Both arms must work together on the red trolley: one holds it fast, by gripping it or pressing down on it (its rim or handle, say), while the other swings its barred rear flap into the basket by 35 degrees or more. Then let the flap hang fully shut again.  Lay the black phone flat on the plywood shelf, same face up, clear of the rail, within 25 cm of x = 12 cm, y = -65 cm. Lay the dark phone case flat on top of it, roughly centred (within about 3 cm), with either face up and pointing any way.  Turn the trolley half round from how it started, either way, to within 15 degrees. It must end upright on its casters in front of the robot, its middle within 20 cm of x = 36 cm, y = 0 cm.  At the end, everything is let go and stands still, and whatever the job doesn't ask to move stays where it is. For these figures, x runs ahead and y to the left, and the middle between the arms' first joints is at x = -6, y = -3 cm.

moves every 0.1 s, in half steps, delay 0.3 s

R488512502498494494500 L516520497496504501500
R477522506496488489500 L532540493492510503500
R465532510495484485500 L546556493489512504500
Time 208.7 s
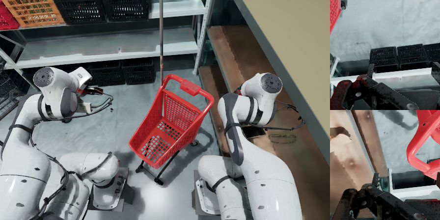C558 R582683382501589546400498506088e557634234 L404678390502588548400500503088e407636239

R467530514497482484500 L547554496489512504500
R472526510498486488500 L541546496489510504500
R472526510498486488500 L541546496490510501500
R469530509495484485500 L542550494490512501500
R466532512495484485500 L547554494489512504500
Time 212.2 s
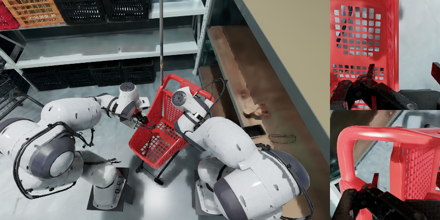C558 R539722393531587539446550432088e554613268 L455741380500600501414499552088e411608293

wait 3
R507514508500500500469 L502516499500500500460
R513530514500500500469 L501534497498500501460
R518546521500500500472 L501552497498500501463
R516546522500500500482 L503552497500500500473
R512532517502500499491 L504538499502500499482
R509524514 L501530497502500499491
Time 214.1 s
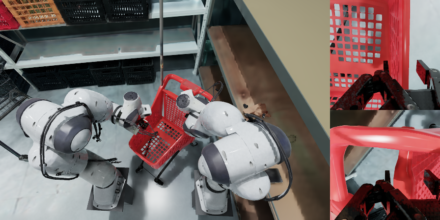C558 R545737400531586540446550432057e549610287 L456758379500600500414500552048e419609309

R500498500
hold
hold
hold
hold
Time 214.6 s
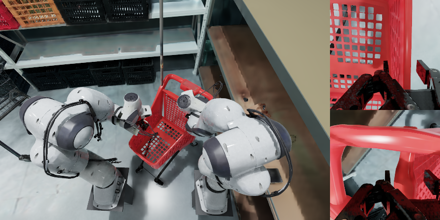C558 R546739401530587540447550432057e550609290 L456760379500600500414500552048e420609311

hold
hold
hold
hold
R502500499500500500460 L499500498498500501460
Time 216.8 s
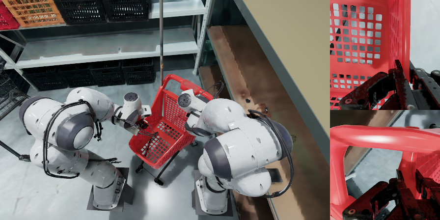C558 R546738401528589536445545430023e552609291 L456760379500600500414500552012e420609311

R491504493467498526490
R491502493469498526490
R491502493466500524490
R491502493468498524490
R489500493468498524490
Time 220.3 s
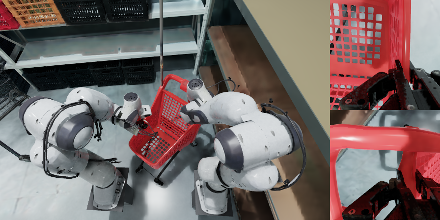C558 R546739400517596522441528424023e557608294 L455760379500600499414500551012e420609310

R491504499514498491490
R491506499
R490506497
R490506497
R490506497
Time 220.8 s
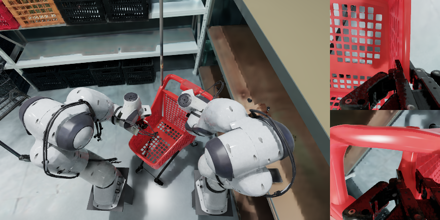C558 R546738401531586540447550432023e551609290 L455760379500600500414500551012e420609311

R490506497
R490506497
R490506497
R490506497
R490506497
R490506497
R490506497
R490506497
R490506497
R490506497501500502532
R490506497501500502532
R490506497499498503532
R494500502501498502524
R499496504500500500515
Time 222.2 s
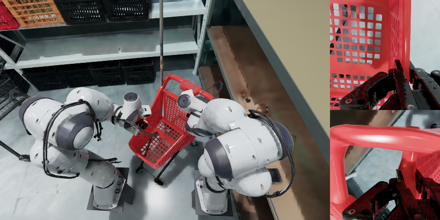C558 R546739400531587540447550432027e551609290 L455760379500600500414500551012e420609311

R504496505502502499506
R503498503 L497500497
L497500497
L497500497
L497500497
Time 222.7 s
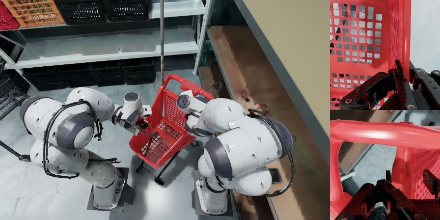C558 R545739400530587540447550431054e551609290 L456760379500600500414500551012e420609311

hold
hold
hold
R499496498 L497500499500500500540
R499494498 L498500501500500500540
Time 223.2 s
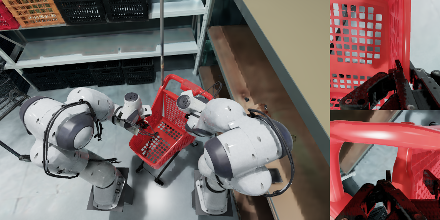C558 R545739400530587540447550432054e551609290 L456760379500600500414500551012e420609311

R492478490 L500498500500500500540
R488462483 L503494503502500499530
R490440472498504501500 L503476501500500500522
R496434465499508503500 L502460499500500500513
R511440464498516505534 L500430500
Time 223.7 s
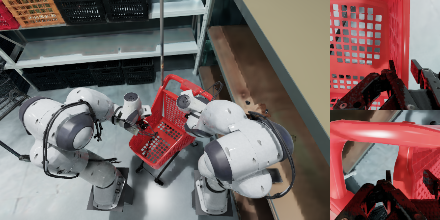C558 R544736400530586541447550432054e551610286 L455760379500600500414500552035e419609309

R524450464498522507534 L500412500
R530468471496524508531 L499412498498500501535
R529478475499522509522 L500422500498498501535
R531486479499522509513 L501432502500498500532
R538480476499526511500 L501430502500500500524
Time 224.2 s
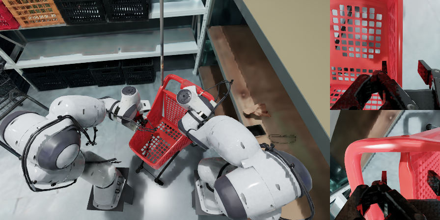C558 R547722393532587537436549440070e555613267 L456745379500600500414500552054e413608296

R543476472499530511500 L497426499500500500515
R529482479498520507500 L498452501500500500506
R530484477498522507500 L499470503
R538480474499530511500 L501480502
R553468469499534511500 L501482502
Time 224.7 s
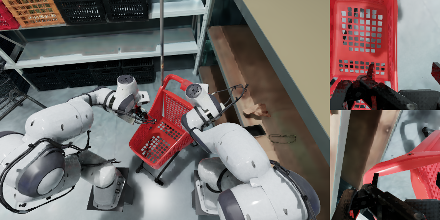C558 R557716387533589530421544457088e557617258 L456726379500600500414500552088e406610283

R548470468499534511500 L498492501
R547478471499534511500
R546480474500534513500e499510484
R544496474500534513500e498504494
R541508477498534513500
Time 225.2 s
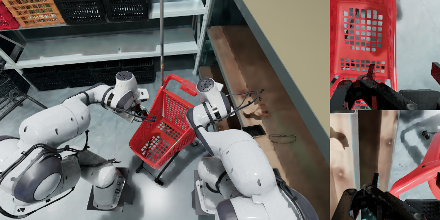C558 R568710380533592521409537483088e556621251 L456722379500600500414500552087e405611280

R543528483498534513500
R542538486498534513500
R538548489498534513500
R537548489498532513500
R538546489499532515500
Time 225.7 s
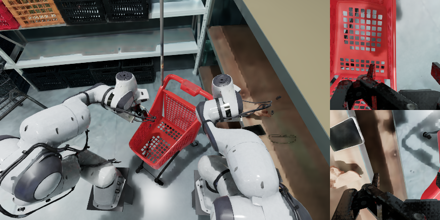C558 R581711375529595511405527514088e553621251 L456723379500600500414500552087e405611280

R538546489501534515500
R538546489500534513500
R538548489500534513500
R539548491499534515500
R539546491499532515500
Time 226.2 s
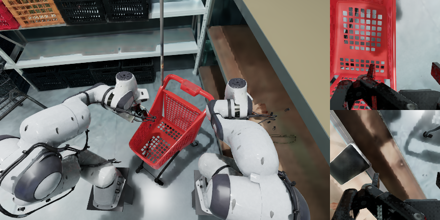C558 R593724371520598502413516546088e551616262 L456723379500600500414500551087e405611280

R542538492500532513500
R546530493500534513500
R551520493500534513500
R556512496500534513500
R558504497500534513500
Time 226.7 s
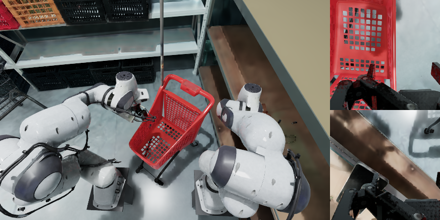C558 R604735367509600498431508572088e554611275 L456723379500600500414500551087e405611280

R559500494500534513500
R533498497501520508500
R529500498501516508500
R525500498501520508500
R539500495501522508500
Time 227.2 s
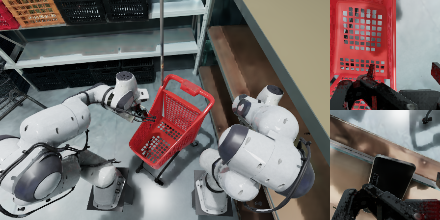C558 R619736366499600497454502589088e560609284 L456723379500600500414500551087e405611280

R522500501500512506500
R511502501500508506500
R513500500500510506500
R518500498499510504500
R515500499499508504500
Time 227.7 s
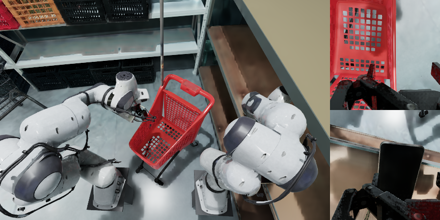C558 R625736365494600499467499594088e563608288 L456723379500600500414500551087e405611280

R511502501499508504500
R508500499501504504500
R507502502501504504500
R506500500501506504500
R508500499499506504500
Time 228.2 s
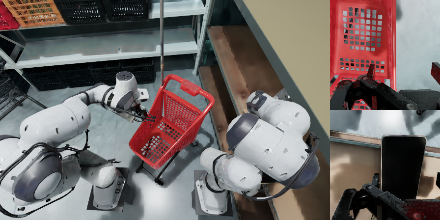C558 R629735364492600499474499597088e565608290 L456723379500600500414500551087e405611280

R504502501
R499502503
R497502503
R496500501
R496500501
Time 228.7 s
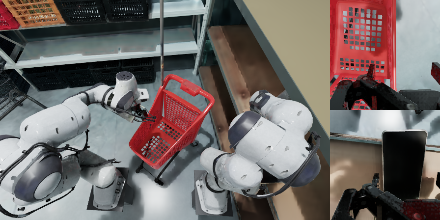C558 R631735364490600499477498597088e566608291 L456723379500600500414500551087e405611280

hold
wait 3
R500514500499500498500
R500526500
R500536500
R502530499501500496500
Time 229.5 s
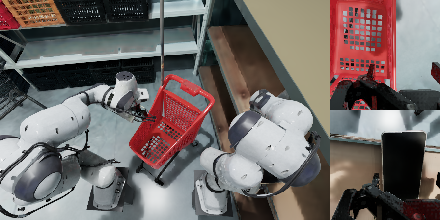C558 R630736364490599499477498597088e567608291 L456723379500600500414500551087e405611280

R500522500
R499512498
R500512500
R503512501
R500516500
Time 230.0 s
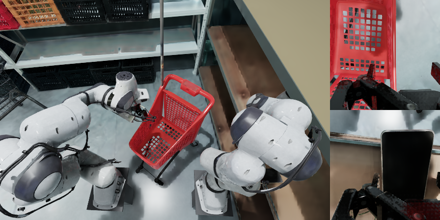C558 R630742364491600500477498597088e569608294 L456723379500600500414500551087e405611280

R500514500
R498510501
R498510501
R498508501
R500504500
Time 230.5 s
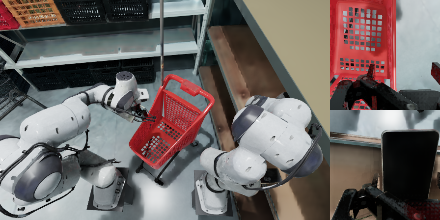C558 R630745364492600499477499597088e570608296 L456723379500600500414500551087e405611280

hold
hold
R500500500500500500460
R500500500500500500460
R500500500500500500460
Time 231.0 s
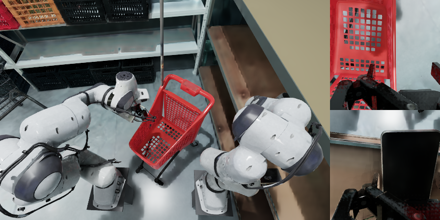C558 R630746364492600499477499597088e570608297 L456723379500600500414500551087e405611280

R500500500500500500460
R500500500500500500460
R500500500500500500460
hold
hold
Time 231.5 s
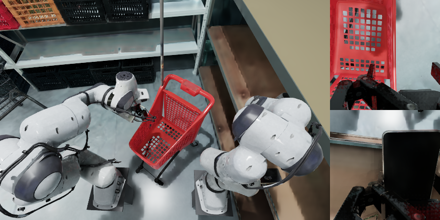C558 R630746364492600499477499597075e570608296 L456723379500600500414500551087e405611280

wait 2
R500492500
R502482499
R502472499
R504466499
R504474499
R504482499
R502492499
hold
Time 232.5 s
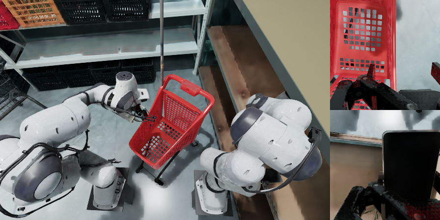C558 R630740364491600500477498597075e568608294 L456723379500600500414500551087e405611280

hold
hold
hold
hold
hold
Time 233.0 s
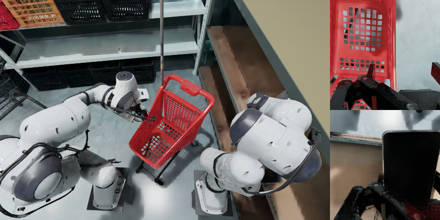C558 R630740364492600500477498597075e567608293 L456723379500600500414500551087e405611280

hold
R505484483499504498490
R507468466499506496490
R508468442500510494490
R506482430499512492490
R506496439499510492490
R515498444501510491490
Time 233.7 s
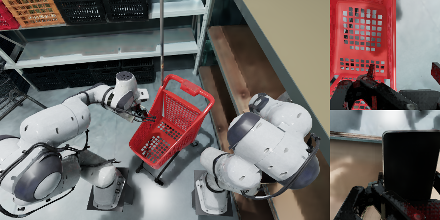C558 R632734358494600499482500598075e563608287 L456723379500600500414500551087e405611280

R520498442501512491490
R522502435499512492490
R525506438500512494490
R534508444502512493490
R534510452502508493490
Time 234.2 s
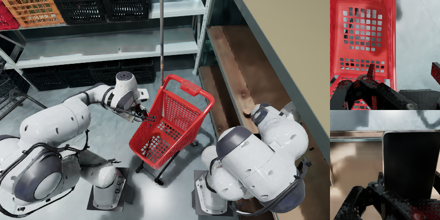C558 R635733343501600499491501600075e554610279 L456723379500600500414500551087e405611280

R531522462500506494490
R527530469501506496490
R526528476
R519526483501502497490
R514524491
